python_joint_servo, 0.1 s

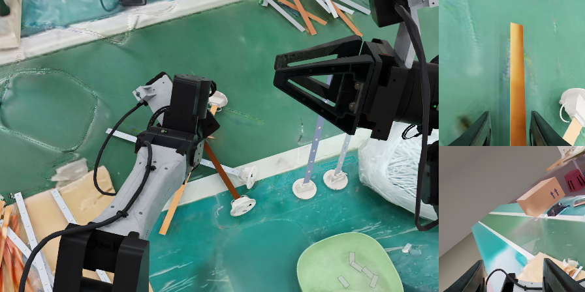R joints -18 67 60 41 -78 66, 296 -152 453, 46 88 11, 77 -34 -54, 44. L joints -33 155 130 -21 -13 -46, 585 -105 10, 69 -18 -70, 16 -91 39, 30. Camera 2 4 848, 51 -15 -84, -32 -95 -3
right.servo_j([-0.315, 1.174, 1.041, 0.722, -1.365, 1.160])
right.gripper.move(0.044)
left.servo_j([-0.575, 2.712, 2.276, -0.361, -0.226, -0.804])
left.gripper.move(0.030)

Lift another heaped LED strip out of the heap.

left.servo_j([-0.573, 2.724, 2.297, -0.351, -0.228, -0.798])
